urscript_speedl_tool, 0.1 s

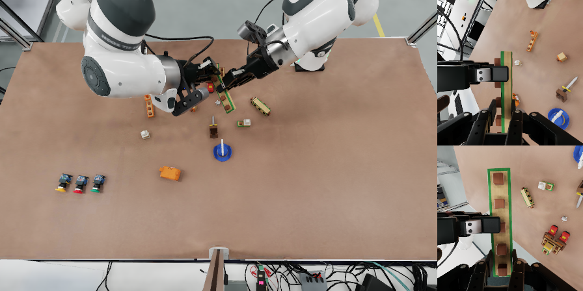R -29 508 417, 58 63 52, -71 70 -6, 31. L 3 520 373, -74 67 -10, 54 67 52, 27. Camera 928, -2 94 33, 100 2 0

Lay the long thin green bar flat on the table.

speedl(in_tool([0.000, 0.000, 0.000, 0.00, 0.00, 0.00]), a=5) # right
rq_move(255) # right
speedl(in_tool([0.000, 0.000, 0.000, 0.00, 0.00, 0.00]), a=5) # left
rq_move(243) # left
